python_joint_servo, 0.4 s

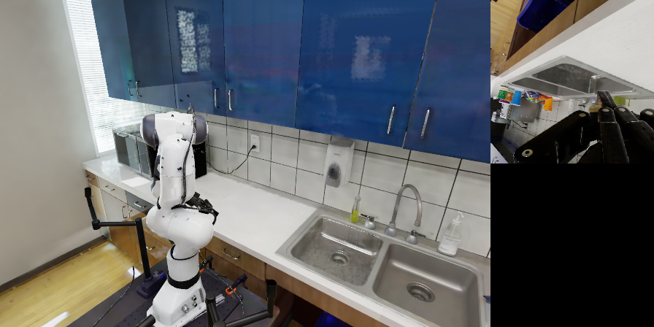R joints 7 6 45 -145 -54 103 138, 346 148 352, 37 -75 -55, 82 54 -18, 0. Camera -500 -636 1080, 75 54 -37, 58 -81 0
arm.servo_j([0.121, 0.100, 0.794, -2.527, -0.944, 1.797, 2.416])
arm.gripper.move(0.000)

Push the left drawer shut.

arm.servo_j([0.448, 0.589, 0.767, -2.261, -1.076, 1.508, 2.676])
